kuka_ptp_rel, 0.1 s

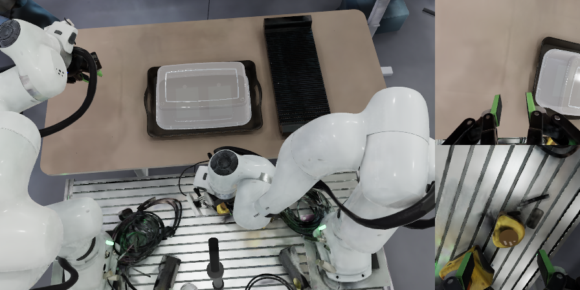R joints 54 -1 19 -159 -1 157 -42, 114 -39 96, 0 0 -100, 89 46 0, 87. L joints 12 -32 -15 -146 -28 132 -2, 456 335 356, 31 -23 -92, 26 -91 31, 39. Camera -239 -13 1327, 41 -1 -91, -7 -100 -2

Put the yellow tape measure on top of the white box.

R: PTP_REL {A1 -0.33, A2 0.98, A3 -0.11, A4 0.04, A5 -0.73, A6 0.86, A7 3.39}
R: GRIP(87.8)
L: GRIP(40.3)
